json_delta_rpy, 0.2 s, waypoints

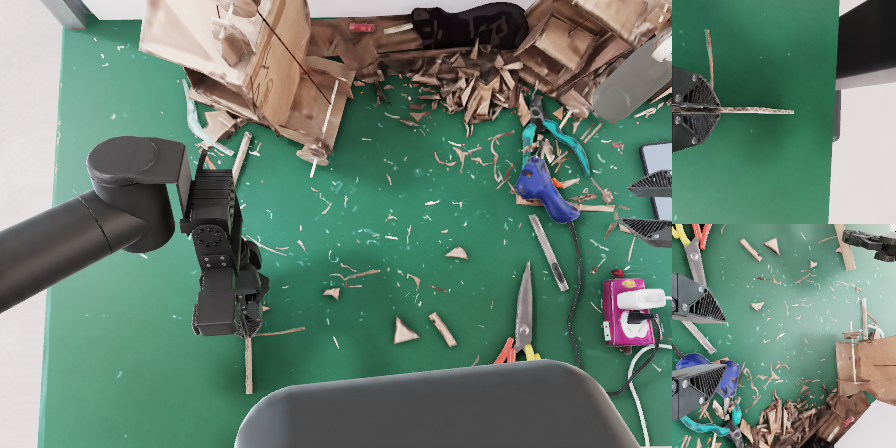R 309 -333 220, 22 61 -76, 94 -34 0, 39. L 172 165 33, -55 -3 -83, -6 100 0, 7. Camera 155 32 870, 20 0 -98, -1 -100 0

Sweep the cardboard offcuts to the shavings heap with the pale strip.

{"right": {"position": {"x": 0.3, "y": 0.2, "z": 0.1}, "rotation": {"roll": -0.1, "pitch": 0.0, "yaw": -0.1}, "grip": 0.37}, "left": {"position": {"x": 0.5, "y": -14.8, "z": 1.0}, "rotation": {"roll": -0.1, "pitch": 0.0, "yaw": -0.3}, "grip": 0.05}}
